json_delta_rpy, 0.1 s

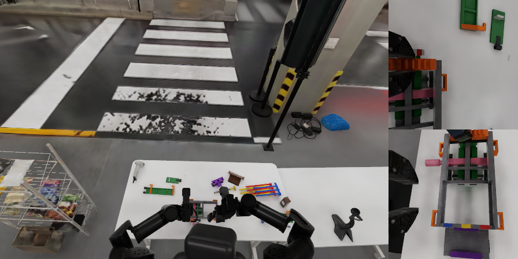R 338 -92 142, 0 27 -96, -3 -96 -27, 38. L 427 79 92, 44 -1 -90, -2 -100 0, 19. Camera -95 78 1398, 69 -4 -72, -2 -100 3

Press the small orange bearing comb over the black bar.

{"right": {"grip": 0.38}, "left": {"position": {"x": 0.4, "y": -0.2, "z": 0.2}, "grip": 0.00}}
